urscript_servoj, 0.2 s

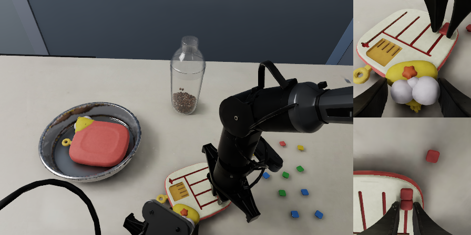R joints 43 107 -58 8 53 99, 222 -102 35, -4 2 -100, -90 -43 3, 13. L joints -83 120 -34 -65 -51 9, 169 -20 23, 73 -42 -54, -50 -87 -1, 56. Camera 0 7 509, 68 -2 -73, 3 -100 4
servoj([0.7589, 1.8677, -1.0164, 0.1309, 0.9283, 1.7257]) # right
rq_move(223) # right
servoj([-1.4549, 2.0942, -0.5908, -1.1348, -0.8932, 0.1625]) # left
rq_move(113) # left

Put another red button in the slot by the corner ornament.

servoj([0.7503, 1.8644, -1.0063, 0.1217, 0.9230, 1.7239]) # right
rq_move(255) # right
servoj([-1.4549, 2.0942, -0.5908, -1.1331, -0.8932, 0.1624]) # left
rq_move(214) # left
